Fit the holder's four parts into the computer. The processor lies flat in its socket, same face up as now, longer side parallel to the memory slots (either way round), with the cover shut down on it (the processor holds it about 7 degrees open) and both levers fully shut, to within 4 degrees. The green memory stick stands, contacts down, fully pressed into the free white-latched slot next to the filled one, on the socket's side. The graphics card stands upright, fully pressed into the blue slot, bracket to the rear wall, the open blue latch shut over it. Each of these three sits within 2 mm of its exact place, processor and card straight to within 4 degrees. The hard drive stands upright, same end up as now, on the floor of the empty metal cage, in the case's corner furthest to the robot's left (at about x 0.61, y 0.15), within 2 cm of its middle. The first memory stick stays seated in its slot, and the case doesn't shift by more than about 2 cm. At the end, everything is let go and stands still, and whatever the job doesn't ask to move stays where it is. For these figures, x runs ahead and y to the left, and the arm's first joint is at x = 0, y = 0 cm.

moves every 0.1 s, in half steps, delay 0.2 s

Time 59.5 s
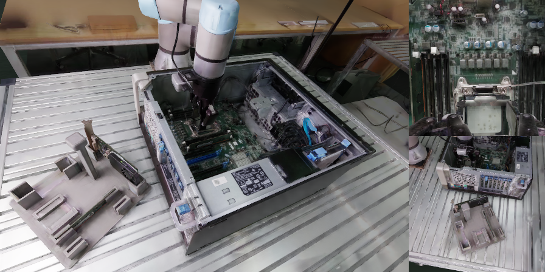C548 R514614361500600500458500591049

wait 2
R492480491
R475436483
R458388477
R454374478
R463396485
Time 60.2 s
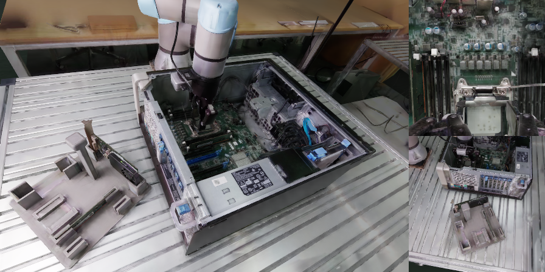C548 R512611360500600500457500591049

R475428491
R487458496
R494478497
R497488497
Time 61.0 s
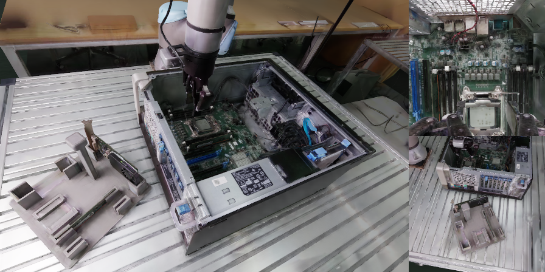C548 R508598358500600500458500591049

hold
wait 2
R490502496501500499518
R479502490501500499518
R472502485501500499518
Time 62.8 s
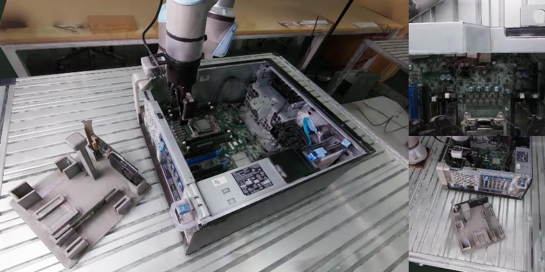C548 R499603354500600500457500591068

R539504520
R538500519
R539500520
R541502522
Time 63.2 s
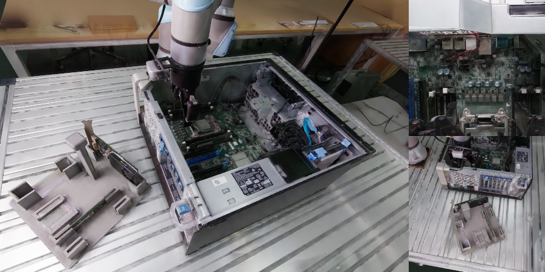C548 R502604355500600500458500591068

R536502520
R536508520
R538512522
R534514517
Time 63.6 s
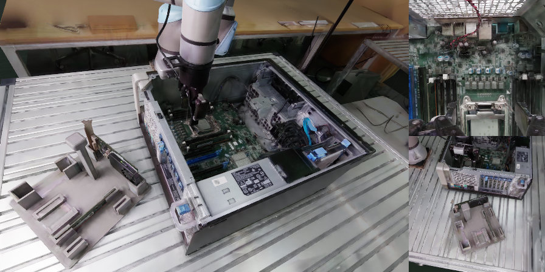C548 R507604357500600500458500591068

R532520516
R529524516
R527526516
R524528513
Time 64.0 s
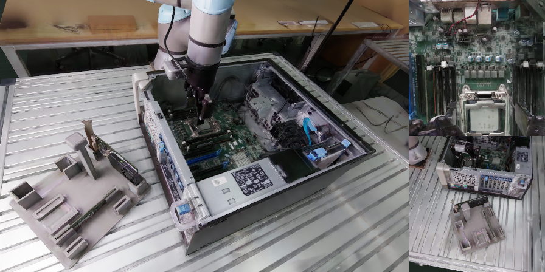C548 R511605359500600500458500591068

R520528512
R515528510
R514526509
R510522507
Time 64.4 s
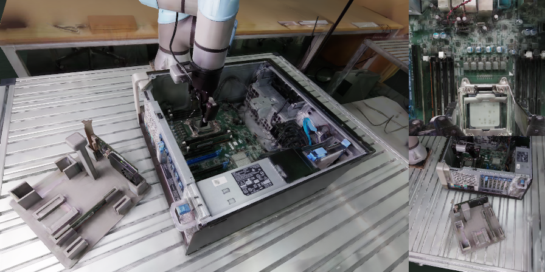C548 R513609361500600500458500591068

R508520506
R506520506
R504518504
R503518503
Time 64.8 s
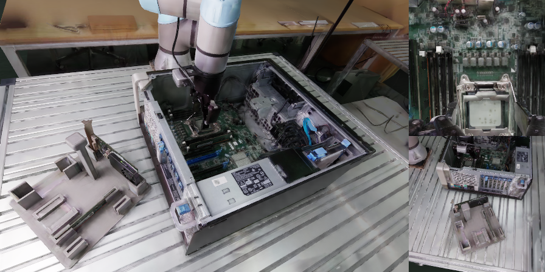C548 R514611361500600500458500591068

R503518503
R501516504
R501514504
R500514503
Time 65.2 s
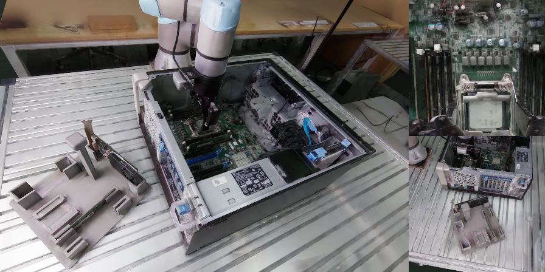C548 R515613361500600500458500591068

R500512503
R500512503
R500512503
R500510503
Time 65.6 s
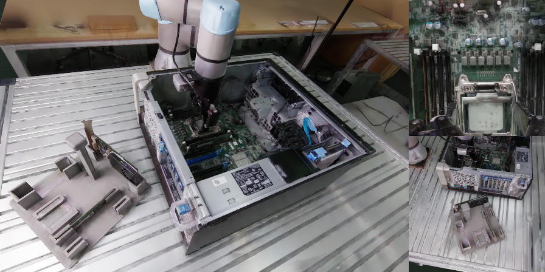C548 R515614361500600500458500591068

R500510503
R500510503
R499510501
R499510501
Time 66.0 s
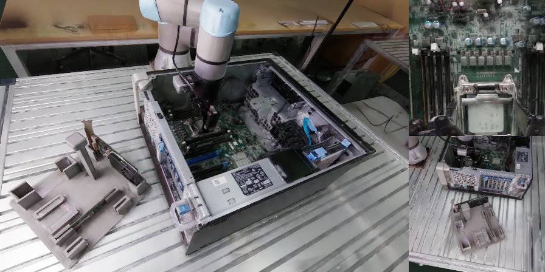C548 R515615361500600500458500591068

R499510501
R499510501
R500510503
R500510503
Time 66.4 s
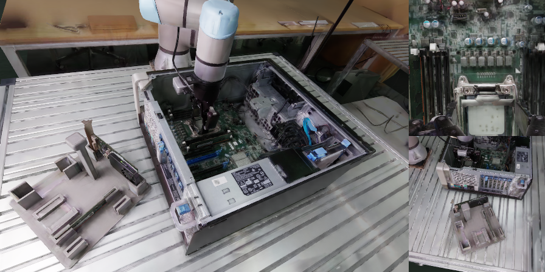C548 R515616361500600500457500591068

R500508503
R500506503
R500504503
hold
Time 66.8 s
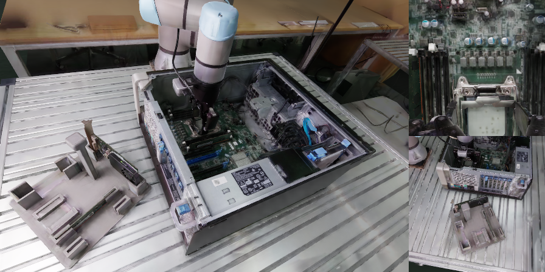C548 R515617361500600500457500591068

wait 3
R500492500
R499468496
R499432493
R499388490
R500348497
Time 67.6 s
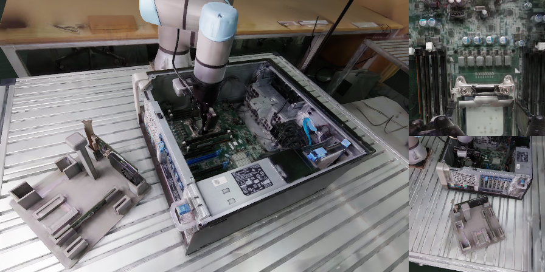C548 R515616362500600500457500591068

R501320513
R502304531
R504306547
R503324555
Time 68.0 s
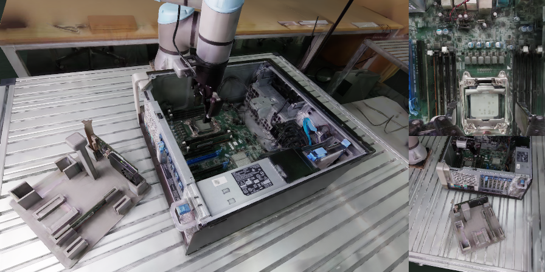C548 R515598362500600500457500590068

R504362550
R502406537
R501444524
R501470513
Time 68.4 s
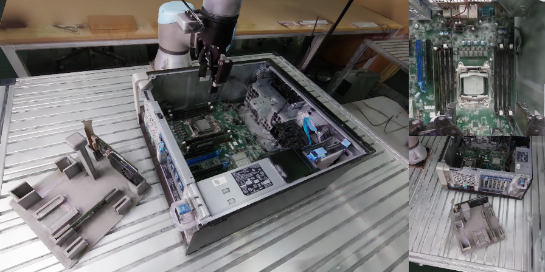C548 R515579367500600500457500590068

R500484506
R500490503
R500494500
R500494500
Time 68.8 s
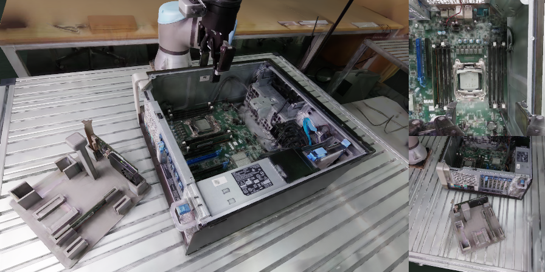C548 R515576369500600500457500590068

R499496499
R499498499
hold
hold
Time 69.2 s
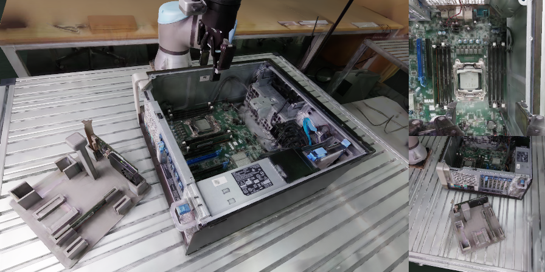C548 R515575369500600500458500591068

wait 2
R497498489500498500500
R486488460500492500500
R467476418500484500500
R442464366500474500500
R411458316500466500500
R379460275500458500500
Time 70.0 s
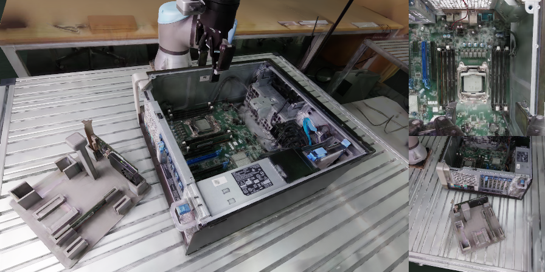C548 R513573363500600500454500589068

R395472315500466500500
R373482297500462500500
R349498287500458500500
R374502330500466500500
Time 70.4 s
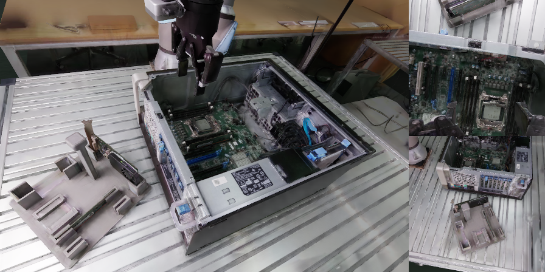C548 R498568336500600500439500579068

R350516320500462500500
R337530324500462500500
R326540326500462500500
R332544345500466500500
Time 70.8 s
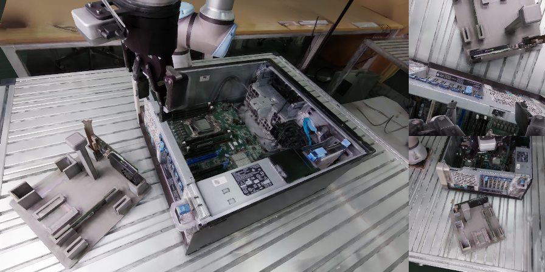C548 R483569317500600500429500570068

R364540381500472500500
R408530422500482500500
R445518455500488500500
R472510477
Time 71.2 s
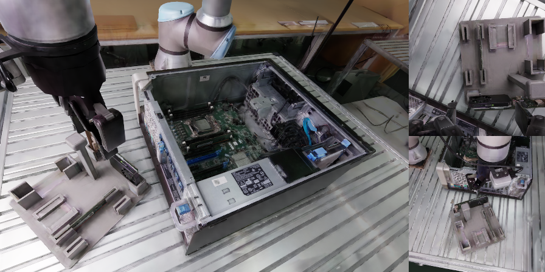C548 R465574299500600500420500560068

R486506488
R494502494
R497502497
hold
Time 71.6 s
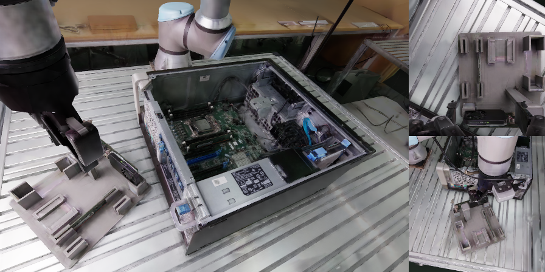C548 R462575297500600500418500558068

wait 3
R499526493
R490590476
R484676460
R479750456
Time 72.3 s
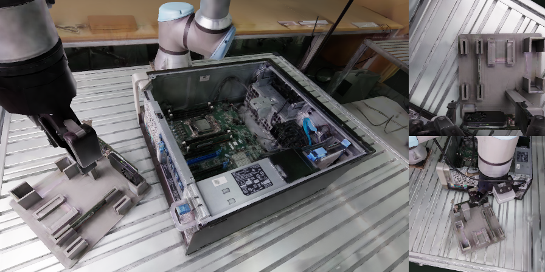C548 R461576296500600500418500557068

R485716464
R490726476
R496686490
R499636496
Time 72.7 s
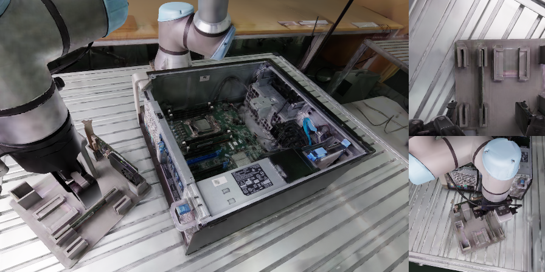C548 R458602290500600500418500558068

R501588501
R503548503
R503524503
R503512503
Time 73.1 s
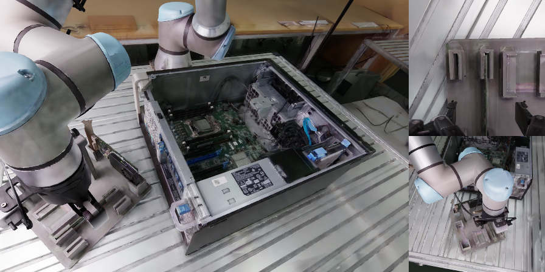C548 R458617290500600500418500558068

R503506503
R503504503
hold
hold
